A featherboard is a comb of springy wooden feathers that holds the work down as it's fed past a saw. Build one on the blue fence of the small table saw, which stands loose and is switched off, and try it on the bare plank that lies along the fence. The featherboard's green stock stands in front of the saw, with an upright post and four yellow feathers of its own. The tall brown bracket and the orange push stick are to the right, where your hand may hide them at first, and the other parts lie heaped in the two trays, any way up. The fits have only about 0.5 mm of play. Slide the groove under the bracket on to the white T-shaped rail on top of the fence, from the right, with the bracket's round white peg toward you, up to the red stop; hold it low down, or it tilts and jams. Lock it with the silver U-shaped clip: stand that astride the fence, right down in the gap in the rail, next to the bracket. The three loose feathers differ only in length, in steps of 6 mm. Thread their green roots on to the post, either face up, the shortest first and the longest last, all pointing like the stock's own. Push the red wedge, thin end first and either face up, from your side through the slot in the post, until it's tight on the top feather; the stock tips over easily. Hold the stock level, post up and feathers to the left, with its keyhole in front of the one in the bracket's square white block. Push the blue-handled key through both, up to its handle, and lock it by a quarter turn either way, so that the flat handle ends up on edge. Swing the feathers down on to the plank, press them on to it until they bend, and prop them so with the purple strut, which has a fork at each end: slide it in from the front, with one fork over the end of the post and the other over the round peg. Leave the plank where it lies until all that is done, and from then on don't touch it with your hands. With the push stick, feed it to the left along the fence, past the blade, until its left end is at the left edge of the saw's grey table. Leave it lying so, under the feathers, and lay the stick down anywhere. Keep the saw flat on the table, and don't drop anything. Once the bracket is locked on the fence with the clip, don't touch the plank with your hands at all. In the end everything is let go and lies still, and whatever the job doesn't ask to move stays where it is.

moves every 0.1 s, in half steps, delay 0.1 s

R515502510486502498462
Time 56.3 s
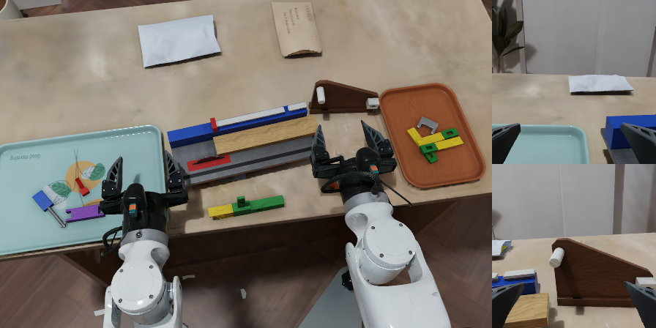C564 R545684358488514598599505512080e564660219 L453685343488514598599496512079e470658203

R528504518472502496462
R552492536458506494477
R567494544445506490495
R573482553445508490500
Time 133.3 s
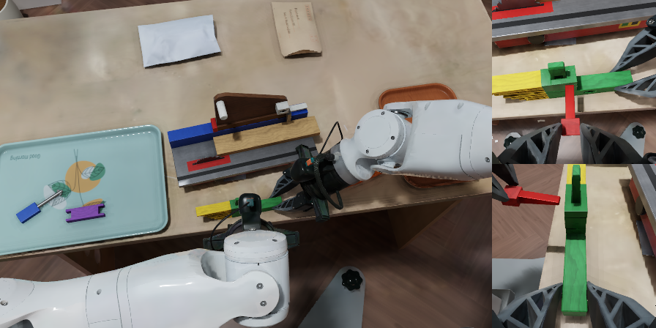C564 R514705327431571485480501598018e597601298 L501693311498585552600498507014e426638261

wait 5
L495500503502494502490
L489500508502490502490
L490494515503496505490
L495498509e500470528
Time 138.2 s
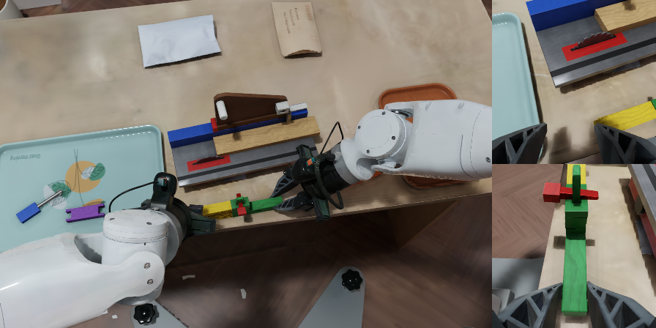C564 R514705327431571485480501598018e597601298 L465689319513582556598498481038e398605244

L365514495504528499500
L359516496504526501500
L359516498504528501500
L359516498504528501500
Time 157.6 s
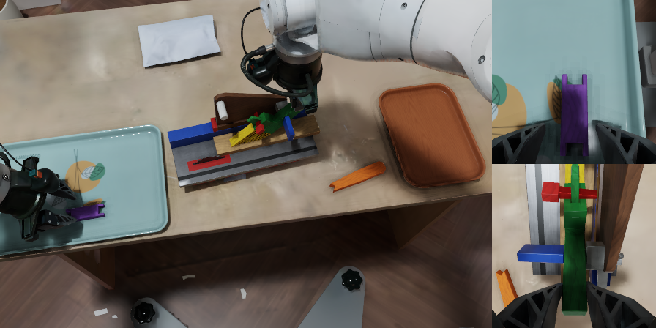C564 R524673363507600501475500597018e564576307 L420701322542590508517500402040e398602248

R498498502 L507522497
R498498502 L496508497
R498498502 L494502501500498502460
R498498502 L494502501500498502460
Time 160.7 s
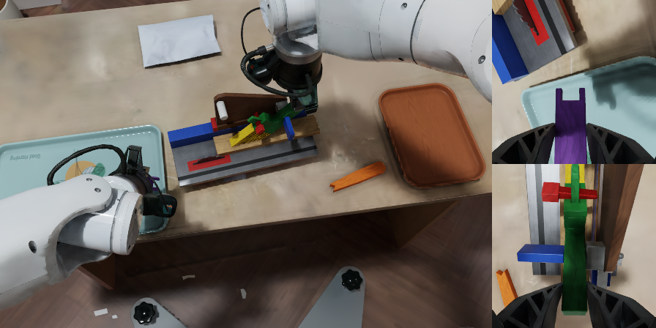C564 R524673363507600501474500597018e564576307 L455682331495582557476555420024e399600250

R498496502502502488490 L620468535542526542490
R498496502505502477490 L616466551548522545490e590618563
R497498504504500484490 L616464563552522546490e605600571
R499500504 L618462567556522548490e613584573
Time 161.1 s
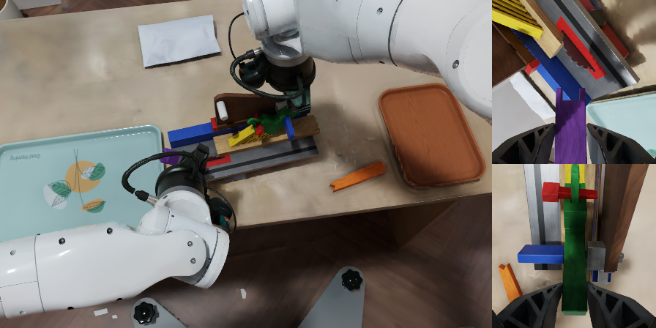C564 R523673363517599503475501597018e559576307 L475675340486558580445563445024e413616265

R501500504 L612466562552520546490e609572560
R501500504 L601474555544518543490e597562540
R501500504 L573486539532514531490
L548492531523510523490
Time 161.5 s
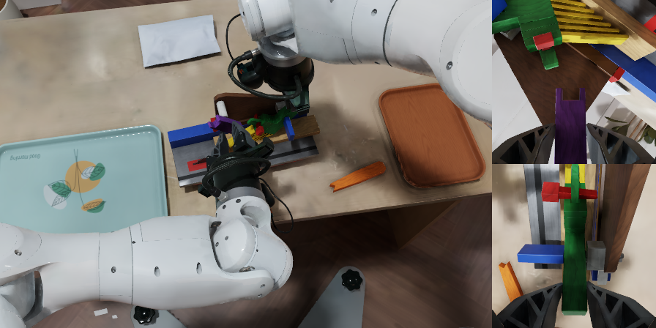C564 R523673363517599503475501597018e558576307 L494668351485525596423558473024e429627274

L524496518512506514490e521524495
L510500503e504520486
L498504498
hold
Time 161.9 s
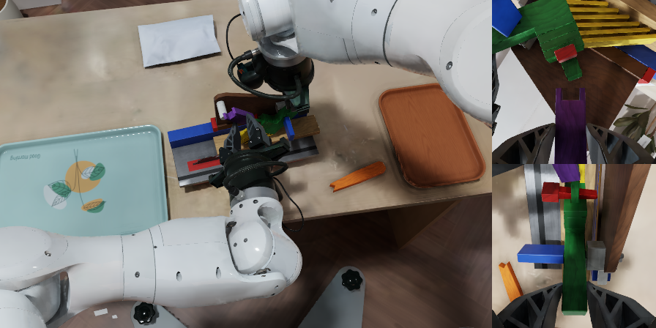C564 R523673363517599503475501597018e558576307 L497668353486519597419554478024e433630274

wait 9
L502502498500500502490
L504506499499500504490
L504512499e505530477
L500516498e503540466
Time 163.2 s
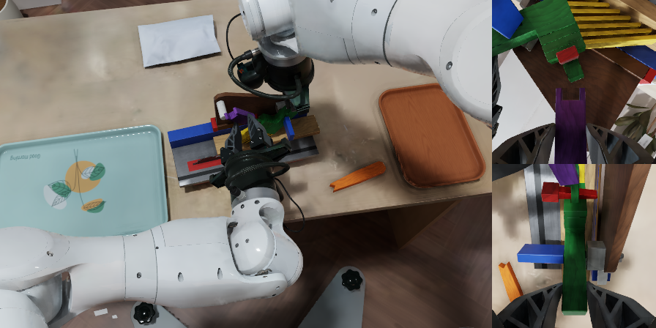C564 R523673363517599503475501597018e558576307 L498668353487518597418553479024e434631273

L494522497
L494518499
L498512500503500494490e500530470
L498512500504500486490e500538458
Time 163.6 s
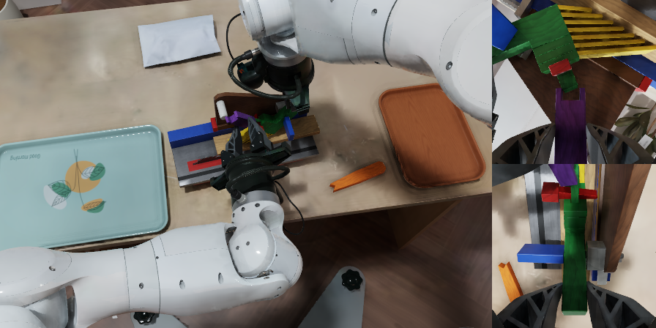C564 R523673363517599503475501597018e558576307 L498670353488517598418555480024e434637268

L492518497501498482490
L494518497501498482490
L496518497504498472490e502534456
L497520495506500460490e504542442
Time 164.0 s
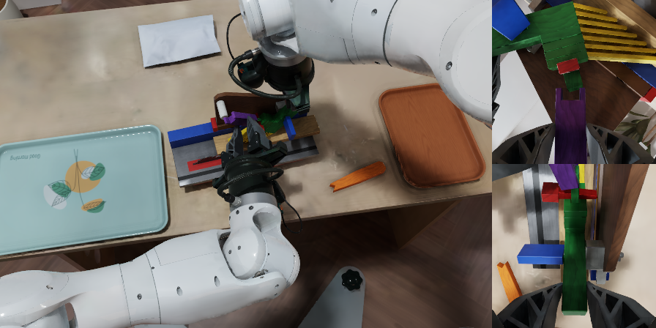C564 R524673363517599503475501597018e558576307 L497670354489515598427566482024e433642263

L499518494502500474490
L503514494497500493490
L505512495
L505512497
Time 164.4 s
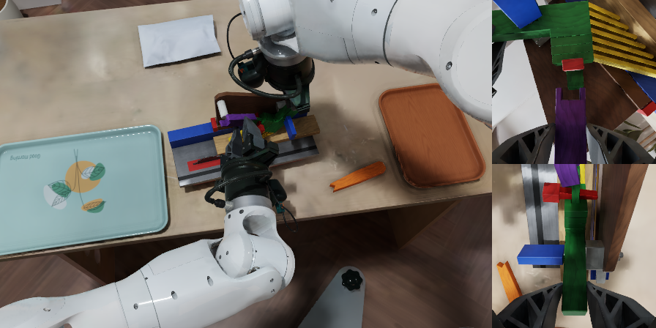C564 R524673363517599503475501597018e558576307 L497671354491513599438577484024e434646256

L505512497
L505512495
L505512495
L505512497
L505512497
L505512495
L505512495
L505512497
L505512497
L503504496494500513490
L503494496490500527490
L508480499486502538490e507502505
L512474502483502548490e513502510
L508482501490500525490
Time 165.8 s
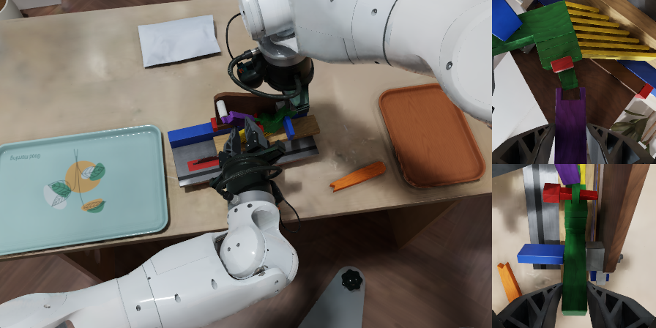C564 R523673363516599503475501597018e558576307 L497670354487519597421557479024e434645257

L508488501
L504496499
L504496499
L504496499
L504496499
hold
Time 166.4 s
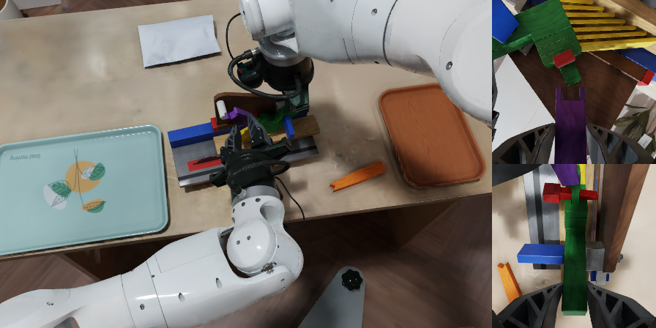C564 R523673363516599503475501597018e558576307 L497668354486520597417552477024e435645258

hold
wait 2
L500500500502500502490
L498500500506500503490
L498508500
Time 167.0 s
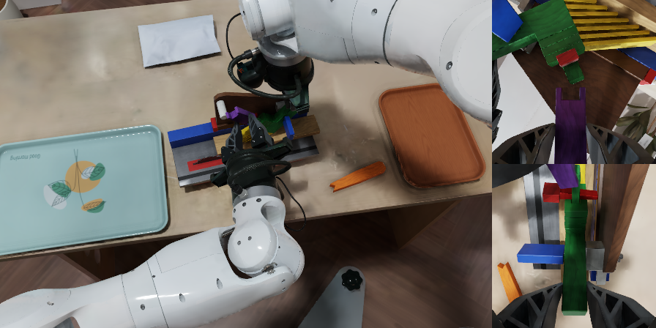C564 R523673363516599503475501597018e558576307 L498668354486519597417552478024e436646258

L496518499
L496518499e508514483
L496518499e509516481
L494518499501498494490
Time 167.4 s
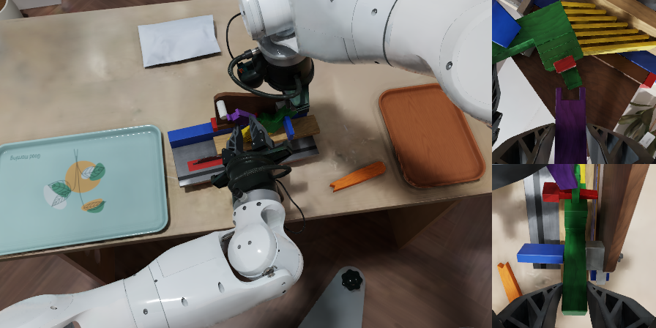C564 R523673363517599503475501597018e558576307 L498670353487517598417552479024e436647257

L496512501504498486490
L496512501505498482490
L496512501504500484490
L496512501506500473490
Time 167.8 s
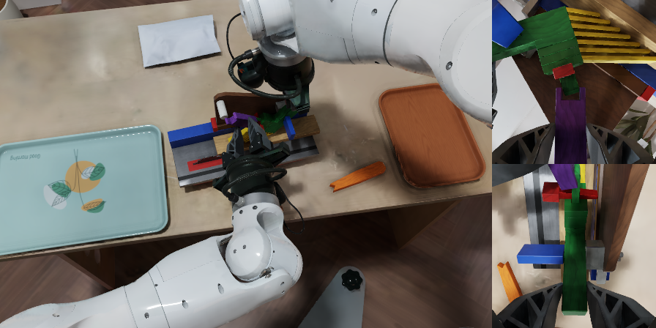C564 R524673363517599503475501597018e558576307 L498671354488516598423561480024e437649254

L494514501510500461490
L496510499507500477490e509520465
L498504500e510516473
L498504500
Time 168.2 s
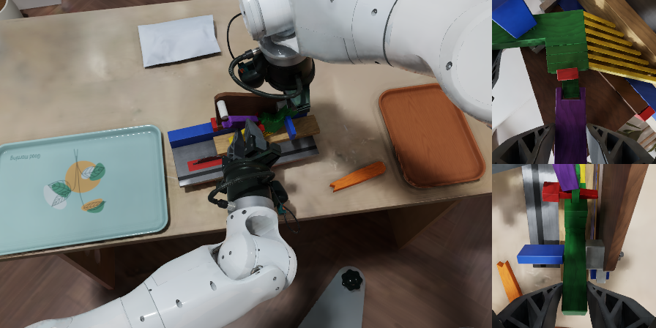C564 R524673363517598503475501597018e558576307 L497673354491513599436575484024e437651250

hold
hold
hold
hold
hold
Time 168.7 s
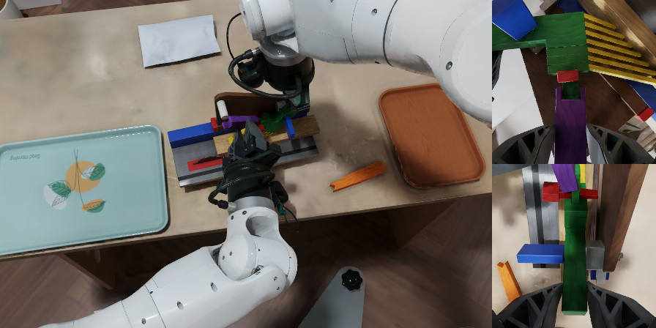C564 R524673363517599503475501597018e558576307 L497673354491513599436576484024e437651249

hold
L500502502496502497490
L501502504495504495490
hold
Le506506489
L499502504494506499490e494504485
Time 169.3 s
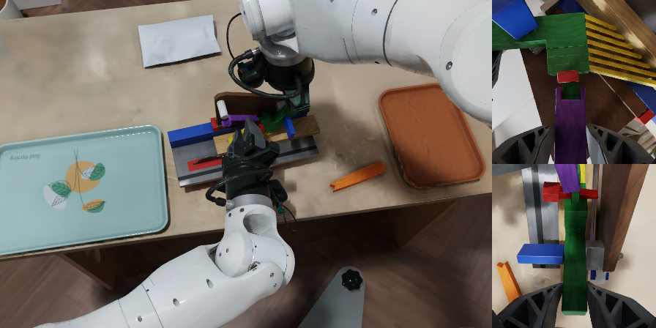C564 R524673363517599503475501597018e558576307 L497673354492515599437576484024e436651249

L499502506490512497490
L499500506488514496490
L499500506486514496490
L499500506486514496490
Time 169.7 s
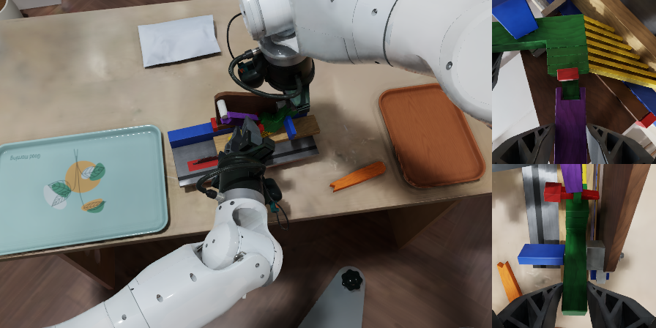C564 R524673363517599503475501597018e558576307 L497673355500521598437576484024e433650247

L499500506488516496490
L499500504492510499490
hold
hold
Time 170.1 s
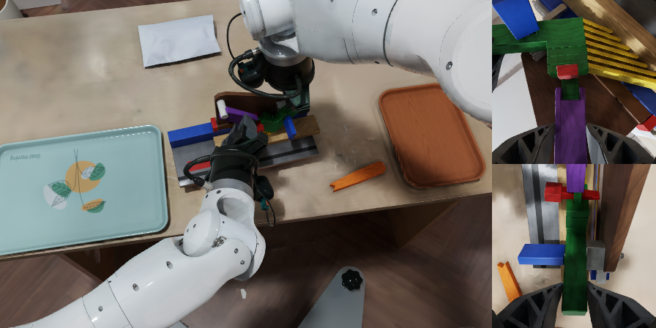C564 R524673363517599503475501597018e558576307 L497673357508527596437576484024e429648247

hold
hold
R500500500499500504490 L502498500501498496490
R502502500499500508490 L500496500503498492490
R502502500498500512490 L500496502503498490490
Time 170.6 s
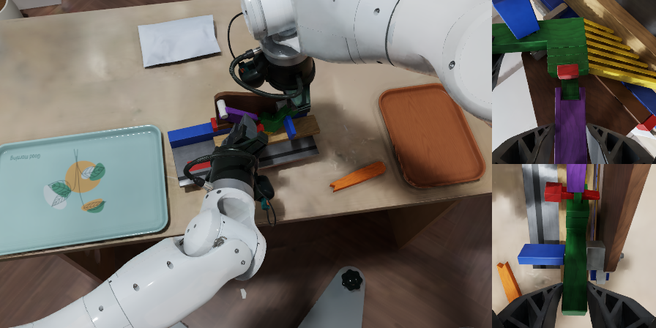C564 R524673363514599503475501597018e559576307 L497673357508526596439577484024e429648247

R502502500496500512490 L500494502505498493490
R502502500497502506490 L502496502503498494490
hold
R502500500500502502515
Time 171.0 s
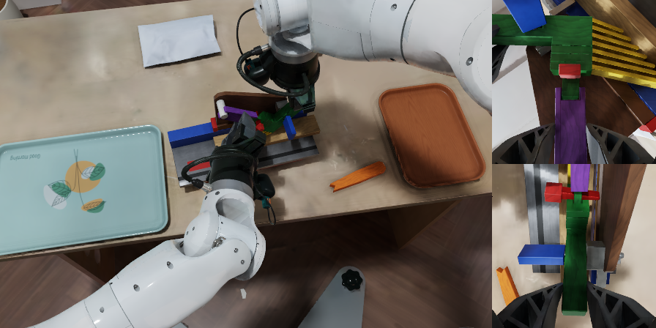C564 R524673363510600502475501597018e562577307 L496672357507524597442580484024e429648246

R502500500500500502515
R502500502500500500512
R507500507
R505500505
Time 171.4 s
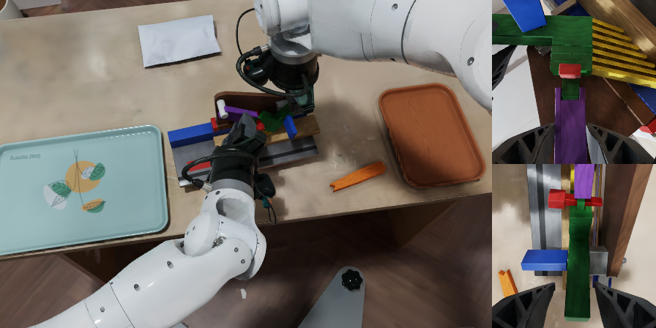C564 R523673363509600501475502597031e562577307 L496672357507524597442580485024e429648246

R504500503
R504500503
L500500498500500500514
L500500498500500500513
